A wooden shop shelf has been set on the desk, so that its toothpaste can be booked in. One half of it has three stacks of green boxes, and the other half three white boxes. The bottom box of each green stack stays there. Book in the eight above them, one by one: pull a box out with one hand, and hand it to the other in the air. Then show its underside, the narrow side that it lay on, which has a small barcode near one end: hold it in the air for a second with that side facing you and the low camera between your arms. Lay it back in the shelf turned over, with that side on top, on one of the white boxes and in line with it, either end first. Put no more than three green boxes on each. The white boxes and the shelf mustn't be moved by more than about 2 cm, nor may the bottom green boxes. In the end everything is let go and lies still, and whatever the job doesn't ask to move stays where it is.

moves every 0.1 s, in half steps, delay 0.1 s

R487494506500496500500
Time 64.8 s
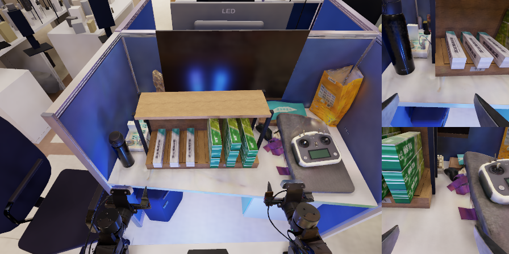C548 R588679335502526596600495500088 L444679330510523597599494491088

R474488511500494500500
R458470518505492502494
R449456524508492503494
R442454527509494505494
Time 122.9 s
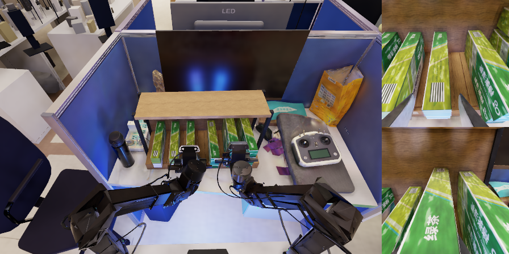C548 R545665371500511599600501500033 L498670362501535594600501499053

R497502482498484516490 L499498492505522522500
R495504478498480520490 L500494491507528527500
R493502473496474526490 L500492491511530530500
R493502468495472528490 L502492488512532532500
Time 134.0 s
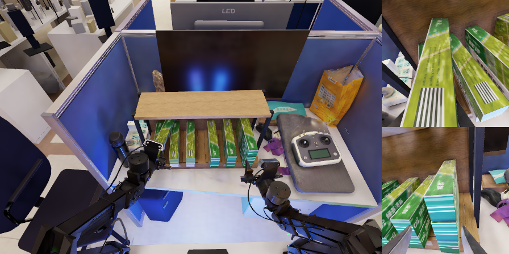C548 R564670355487511598599512512058 L463667367514535593596518479034

R503496507503510488500 L488494512498478479490
R502492510503510488500 L489496514497476477490
R503492507502510490500 L490494513499480483490
R502494506503508492500 L488492512500482485490
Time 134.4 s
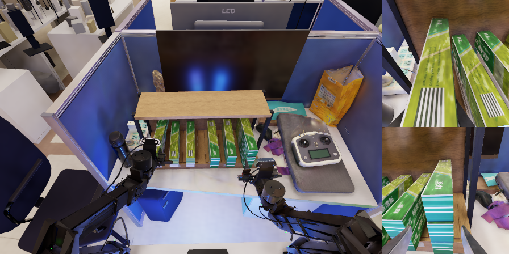C548 R564670356494511599600504506058 L461668369505537593599506492034

R502496506503508492500 L490494511501480482490
R502494504502504495500 L492494508502486488490
R502492504 L496492506502494495490
R499494503 L498490505
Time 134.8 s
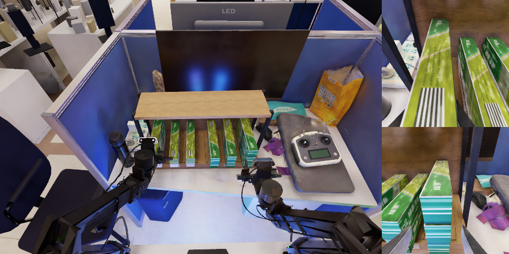C548 R564670357497511599600501503058 L460668369501538593600498500034

R499496503 L498492505
L498492505
L500492504
L499494503
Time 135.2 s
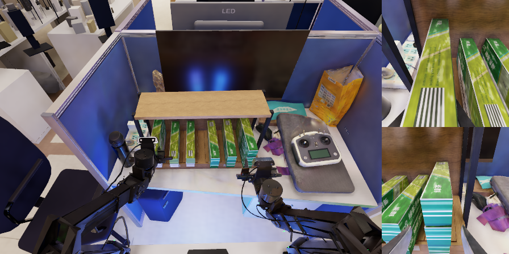C548 R564670357497510599600501503058 L460667370501537593600498500034

L499496503
L499496503
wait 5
R500500515 L501504502
R500500530501502497500 L500510504503500501490
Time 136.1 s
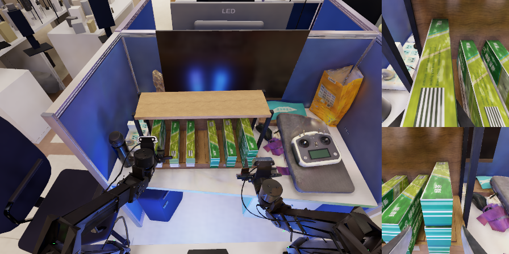C548 R564670358497511599600500503058 L460667370501537593600498500034

R497498547 L500516504
R496496556 L499518503502500504490
R497496554 L500516500
R497498547 L500514500
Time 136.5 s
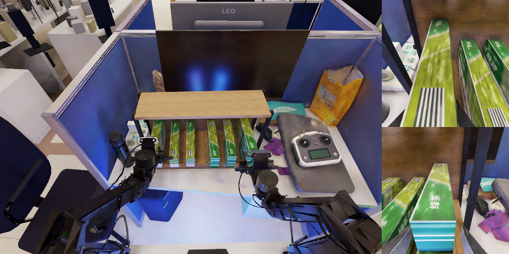C548 R564670368499511599600499501058 L460669371501535594600500500034

R497496534500498500493 L499512498500500500520
R497496523500498500493 L499508498500500500520
R497502512500498500469 L498506496500500500517
R498506505500498500472 L497516493494500502500
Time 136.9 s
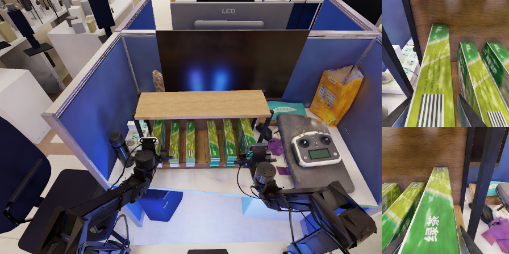C548 R564670373498511599600499502040 L460668372501532595600498500053

R499500503500500500485 L497514484493500503500
R498500501500500500491 L499510477492502501500
R500494500500500500491 L499494468492500501500
R501488497500500500492 L501488462492500501500
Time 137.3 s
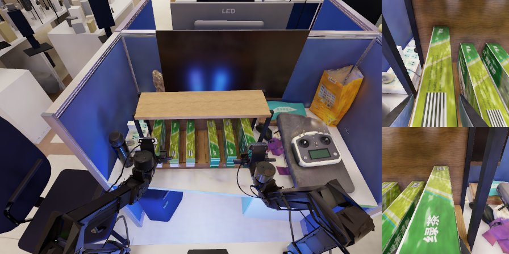C548 R564670373498511599600499502034 L460666369501532595600498499053

R501488497 L499496472493500503500
R499486498 L497500477493500503500
R499484498 L499498478493500503500
R501482497 L500494480494500501500
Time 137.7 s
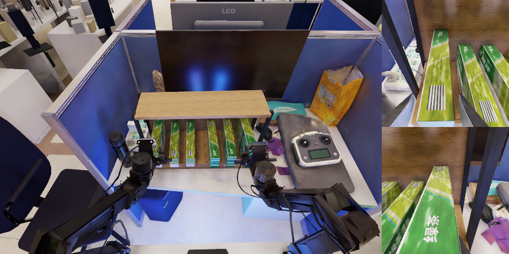C548 R564669373498512599600498502034 L460662365501532595600499499053

R499480498 L500498485494500501500
R499480498 L500500485494500501500
R499478498 L501500487494500502500
R499478498505500502490 L499500487494500502500
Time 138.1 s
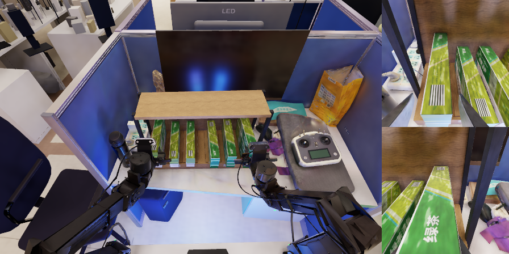C548 R564668372498514599600498503034 L460659363501532595600499499053

R500476500507500501490 L499500487494500502500
R498478501508500503490 L500504489494500501500
R498480501506500504490 L499508494494498501500
R498480501506500504490 L498514494494498502500
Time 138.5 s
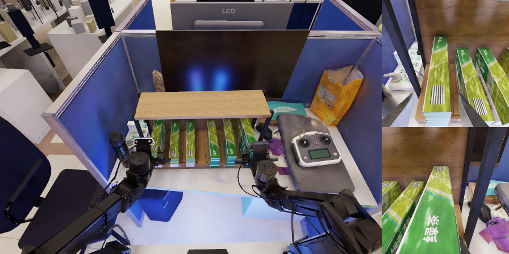C548 R564668372498514599600497503033 L460657362501532595600499499053

R498480501506500504490 L500514496494500502500
R498480501508500503490 L500514496494500502500
R497480503508500503490 L500514496494500501500
R499482503506500504490 L500512496
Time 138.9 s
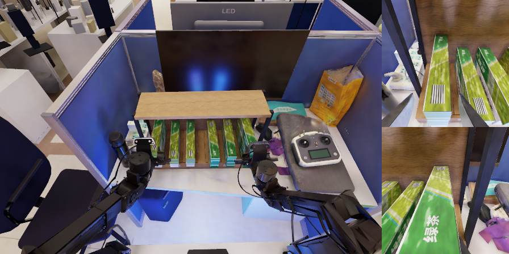C548 R564667372498513599600498503033 L460657362501533594600499500053

R498488501 L499508498
R500494500 L500504500
hold
hold
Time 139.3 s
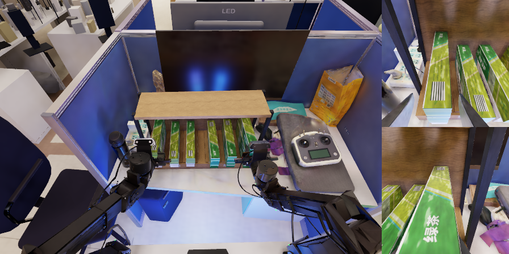C548 R564666372497511599600498503033 L460658362501535594600499500053

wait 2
R498498496502498504490 L504500494501506506500
R495500493501494508490 L508500488501514513500
R490502487499486513490 L511502480501522522500
R486504482496482515490 L516504476501528528500
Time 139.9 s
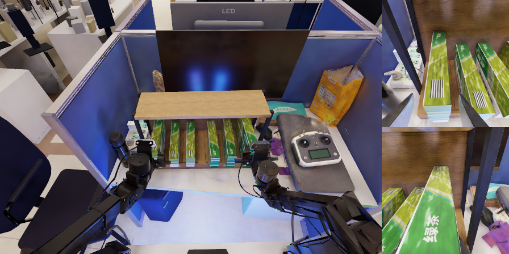C548 R563665371494510599600503506033 L461658360505534594600505493053

R483506477495478519490 L519506472503530532500
R482510473492476521490 L520506472505532533500
R478512470491472524490 L521506469508534534500
R475510467490472526490 L523504468508534534500
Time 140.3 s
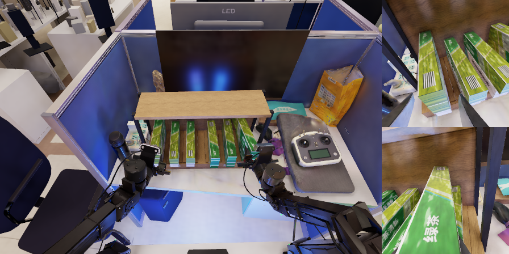C548 R560664366478509597596518520033 L464659354516534593594524475053

R473512464489470529490 L524502470510534533500
R474512461487468530490 L524504470512534532500
R473510457484466529490 L524506470514534531500
R470510456482466529490 L525506472514534531500
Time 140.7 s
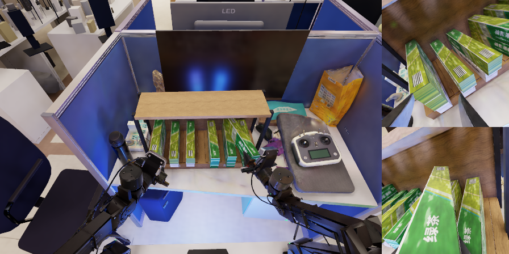C548 R556664360459509591586537535033 L468660348529532590580543459053

R469510454480466530490 L524502474517534530500
R470512452480468528490 L524502474518534527500
R470510452479468527490 L525502476520534526505
R472512451477466527490 L525500478522534525505
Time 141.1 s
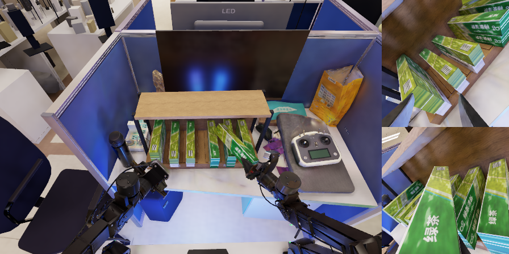C548 R551663352441507580569556546033 L472661344542529586562560449055

R472512451474466526490 L524498479524534525500
R471510449474466525490 L524498479526534524500
R471506449474468525490 L526498480527534521500
R473510448471468523490 L526498480527534521500
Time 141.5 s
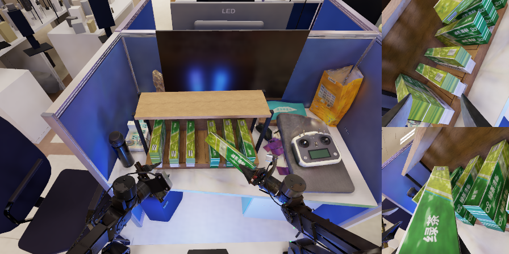C548 R547662343425505566548572549033 L475662340555525579542574447057

R475510452470468522490 L526498480528534519500
R475510452469466520490 L526498480529536518500
R477506453469466518490 L526498480531536515500
R478506455469466518490 L526498480532536514500
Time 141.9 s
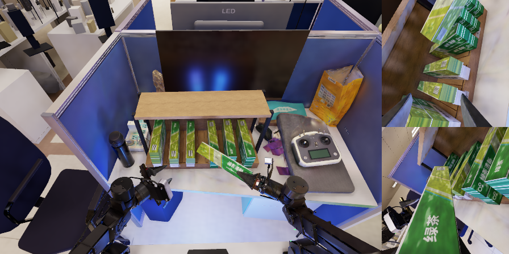C548 R542662335413504549528586543033 L479662337569520570523586453057

R480508459468468516490 L527498482534534514505
R481506460467468514490 L527496482535534511505
R482504464468468512490 L525496483534536509500
R483504466469470509490 L523496483534536509500
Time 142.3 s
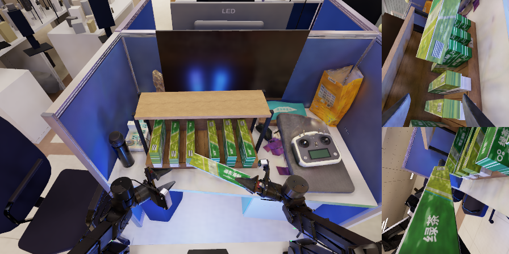C548 R539662328405502530512595530033 L484663334581513557508594467062

R490504478478480505490 L516494487524524505500
R492506482480482504490 L516494487526522504500
R490508482480482504490 L517498488526524504500
R491508484482484503490 L515498489521522504500
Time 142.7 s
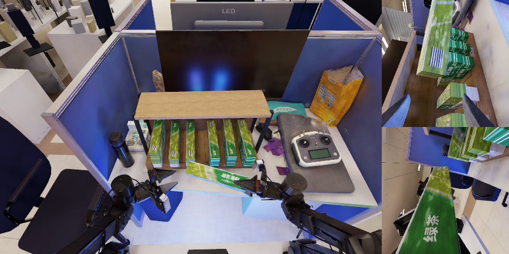C548 R537662325402501519505598520033 L487663333588508546501598480062

R491508484483486501490 L513496490522522501500
R491508484481484502490 L513494490524524500500
R492512486482486499490 L511494491522520501500
R492512486485488500490 L511492491520518500500
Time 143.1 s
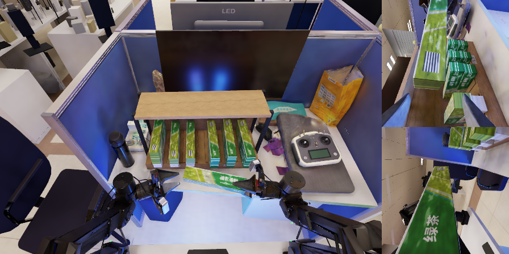C548 R536662323401501511502599513033 L489663331594504535498600492062

R491514489485490500490 L509496492520518500500
R493514490487492499490 L506496493515512500500
R497510493493496499490 L502496495509506500500
R500508496495498498490 L500496496
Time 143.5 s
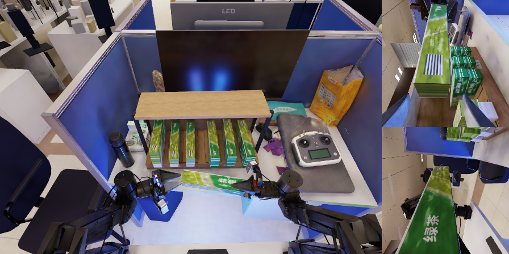C548 R535663322400501507501600509033 L490663331596502529498600500062

R500508496495498498490
R498510496493498499490
R498512496493498499490
R499508498
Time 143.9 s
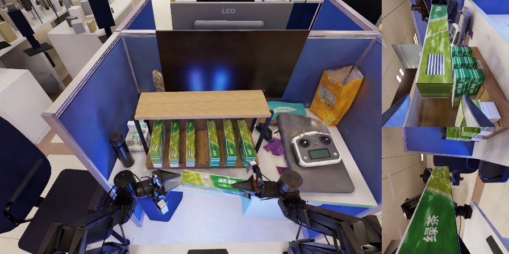C548 R534663322400501507501600507033 L490662331596502528498600501062

R501506497
R501504497
hold
hold
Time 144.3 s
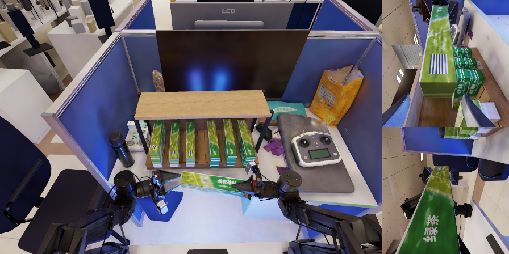C548 R534664321400501506502600506033 L490662330596502528498600501062

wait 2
L515502500504506498500
L529504501507512497500
L535500500509512496500
L534494498509510496500
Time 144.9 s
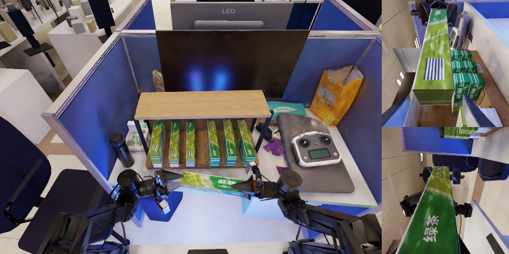C548 R534664321400501506502600506033 L494663330597500522499600504062

L520494500506506498500
L516496502
L520498500
L517500499
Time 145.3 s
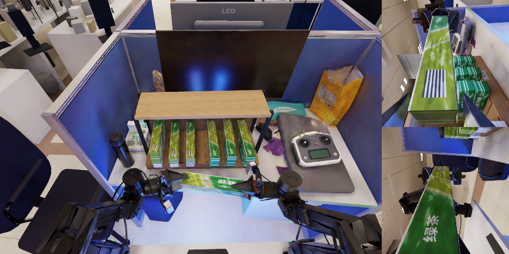C548 R534664321400501506502600506033 L499663330598499519500600506062

L512500503500496500494
L514498503502498499494
L514500503
L513500501502498499489
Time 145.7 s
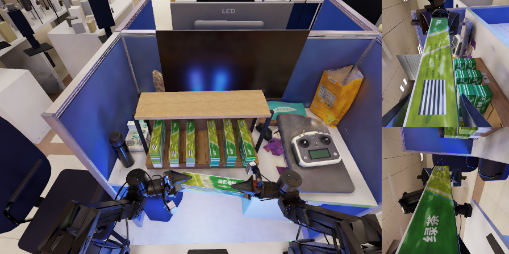C548 R534664321400501506502600506033 L501663329598499519500600506057

L513498501502496499490
L510498502500496500460
L504498505500498500460
L502498504500498500464
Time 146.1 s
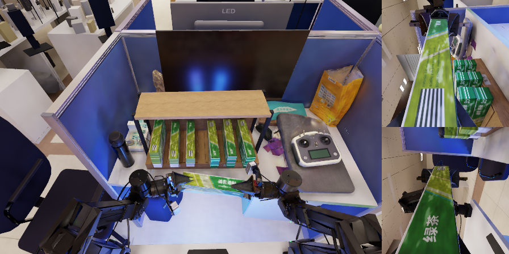C548 R535664321400501506502600506033 L503663329598499519500600506034

L502498504500498500466
R500500500500500500526 L502498504500498500467
R500500500500500500526 L502498504500498500467
R498500501500500500517 L501496502
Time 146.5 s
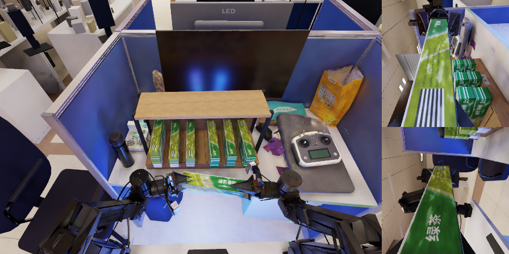C548 R535664321400501506502600506056 L503664329598500520499600504034

L502494499
L500494500
L500494500
L500496500
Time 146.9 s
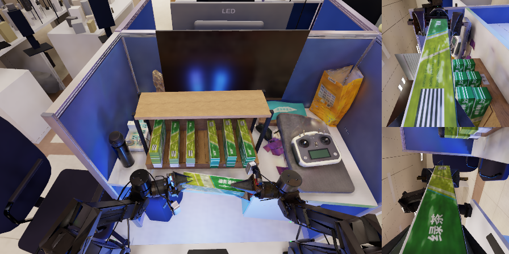C548 R534664321400501506502600506058 L503664329598500520499600505034

hold
hold
hold
hold
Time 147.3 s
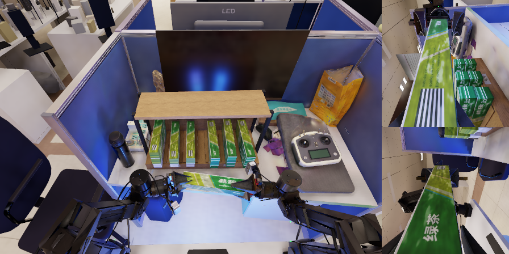C548 R534664321400501505502600506058 L503663329598499520500600506033

R514500503500508500500
R530500504501516502500
R547502508499524503500
R554500509499528503500
R556498508499528503500
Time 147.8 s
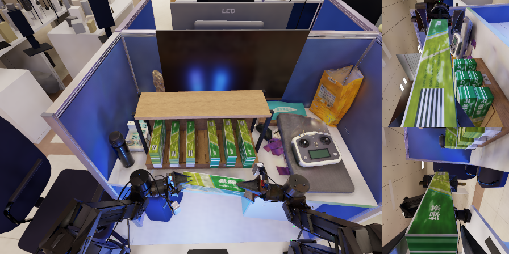C548 R542663323402500520501600507058 L503663329598499520500600506033

R553498507499526503500
R546500511501524502500 L498500505493494499490
R539502514502522499500 L495502509487486499490
R529504518506522498500 L493504514478476499490
